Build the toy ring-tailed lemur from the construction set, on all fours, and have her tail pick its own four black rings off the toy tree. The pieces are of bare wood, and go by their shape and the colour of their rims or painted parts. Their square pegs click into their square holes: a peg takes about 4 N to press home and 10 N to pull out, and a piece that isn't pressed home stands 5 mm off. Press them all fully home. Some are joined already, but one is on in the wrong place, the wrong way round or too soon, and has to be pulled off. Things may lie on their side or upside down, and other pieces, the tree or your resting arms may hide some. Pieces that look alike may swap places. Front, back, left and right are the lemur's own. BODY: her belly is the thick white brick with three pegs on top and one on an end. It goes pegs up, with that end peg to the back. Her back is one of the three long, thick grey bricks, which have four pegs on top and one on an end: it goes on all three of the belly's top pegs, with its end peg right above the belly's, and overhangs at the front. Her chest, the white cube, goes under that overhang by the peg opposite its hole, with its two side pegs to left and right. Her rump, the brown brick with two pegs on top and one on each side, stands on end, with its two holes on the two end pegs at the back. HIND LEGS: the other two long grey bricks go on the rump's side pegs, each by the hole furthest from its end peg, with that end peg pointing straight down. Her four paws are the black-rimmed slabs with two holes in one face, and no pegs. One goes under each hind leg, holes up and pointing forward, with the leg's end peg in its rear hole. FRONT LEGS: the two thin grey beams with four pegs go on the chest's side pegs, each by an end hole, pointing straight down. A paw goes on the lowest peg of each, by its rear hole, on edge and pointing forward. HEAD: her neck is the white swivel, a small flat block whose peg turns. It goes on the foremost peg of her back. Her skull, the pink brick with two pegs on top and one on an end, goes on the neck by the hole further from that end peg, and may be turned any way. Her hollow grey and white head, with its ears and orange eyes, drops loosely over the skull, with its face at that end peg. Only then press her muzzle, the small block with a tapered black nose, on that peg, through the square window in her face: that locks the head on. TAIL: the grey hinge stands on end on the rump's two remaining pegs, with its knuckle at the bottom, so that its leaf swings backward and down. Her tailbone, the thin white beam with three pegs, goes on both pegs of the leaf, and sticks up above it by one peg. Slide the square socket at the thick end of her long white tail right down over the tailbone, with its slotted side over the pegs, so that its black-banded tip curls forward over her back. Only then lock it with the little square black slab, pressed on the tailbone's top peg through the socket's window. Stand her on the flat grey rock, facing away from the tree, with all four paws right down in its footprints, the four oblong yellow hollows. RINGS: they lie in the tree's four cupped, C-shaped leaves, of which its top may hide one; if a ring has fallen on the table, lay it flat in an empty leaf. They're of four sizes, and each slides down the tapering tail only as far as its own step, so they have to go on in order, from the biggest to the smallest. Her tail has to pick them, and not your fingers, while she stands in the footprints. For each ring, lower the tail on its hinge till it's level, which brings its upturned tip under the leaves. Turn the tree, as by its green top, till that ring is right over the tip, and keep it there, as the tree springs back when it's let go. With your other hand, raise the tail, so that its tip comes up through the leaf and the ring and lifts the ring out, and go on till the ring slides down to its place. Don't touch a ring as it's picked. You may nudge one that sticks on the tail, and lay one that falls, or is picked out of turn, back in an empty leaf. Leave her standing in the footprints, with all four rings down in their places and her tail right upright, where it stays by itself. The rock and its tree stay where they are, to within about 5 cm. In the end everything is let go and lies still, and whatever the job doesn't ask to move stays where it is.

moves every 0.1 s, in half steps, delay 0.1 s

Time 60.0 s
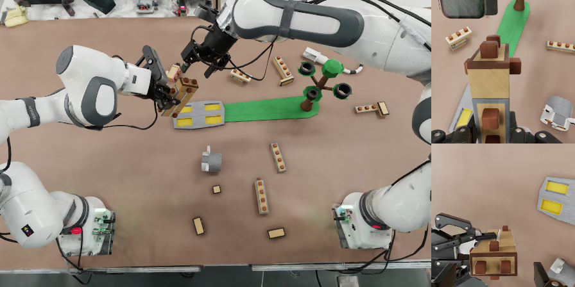C570 R484673367443577473573563525076e612605307 L468691356554582518539494408031e363594262

R624556589518500481494
R634584598521500475500
R634596604522500473500
R633598609524500472500
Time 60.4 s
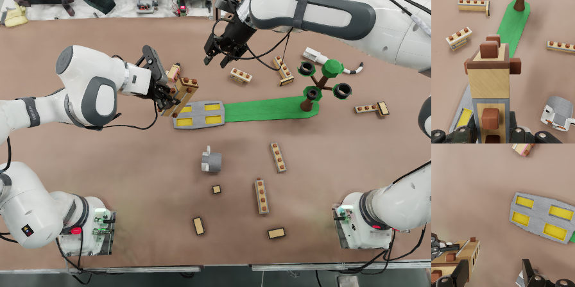C570 R501680381448583480578556529062e615603307 L468691356554582518539494408031e363594262

R630598612524500472500
R625598614522500473500
R621600616519498472500
R620602618517498470500
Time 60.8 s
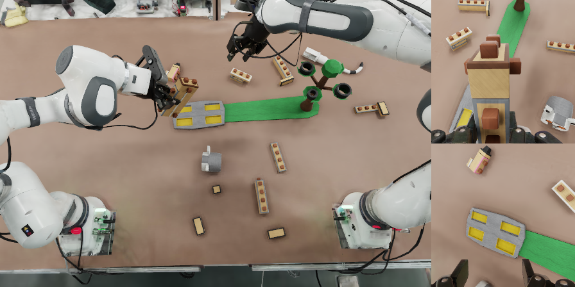C570 R521693397459591491585541533062e617604309 L468691356554582518539494408031e363594262

R619604621515498471500
R617602623513498472500
R615600628511496471500
R614598631508496469500
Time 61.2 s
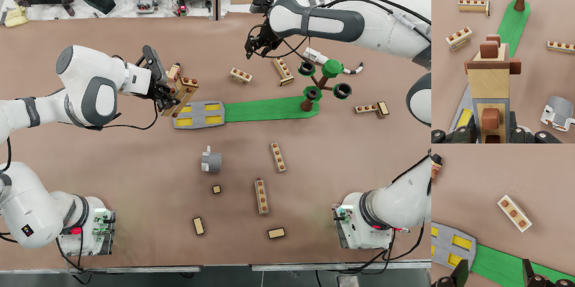C570 R540708412472596498590527535062e618608316 L468691356554582518539494408031e363594262

R611598636506496470500
R611600634504496469500
R613600634502496470500
R605600624500496470500
